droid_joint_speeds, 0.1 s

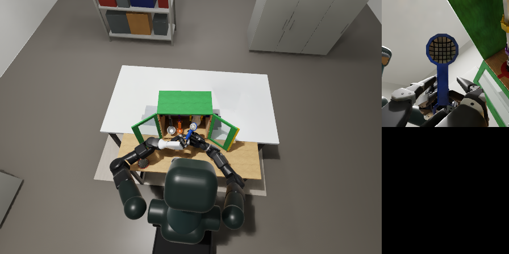R joints -40 -16 36 20 88 10 36, 444 11 267, -14 54 83, 71 64 -30, 34, tips 21 68 204, 17 121 202, 3 69 135, -20 76 137, -43 84 138. L joints -46 40 -45 -5 116 4 47, 424 19 254, 68 -73 -6, -69 -67 28, 16, tips 7 92 184, 9 131 179, 20 97 133, 42 104 129, 65 111 125. Camera -82 -16 1277, 49 2 -87, 9 -100 2

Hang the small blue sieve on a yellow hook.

[-0.02, -0.01, 0.01, 0.00, -0.01, -0.03, 0.02, 1.00, -0.003, 0.045, -0.005, -0.005, -0.087, -0.014, 0.000, 0.000, 0.000, 0.000, 0.000, 0.000, 0.000, 0.000, 0.000, -0.01, 0.03, 0.01, -0.06, -0.07, -0.12, -0.08, 1.00, 0.000, 0.000, 0.000, 0.000, 0.000, 0.000, 0.000, 0.000, 0.000, 0.000, 0.000, 0.000, 0.000, 0.000, 0.000]
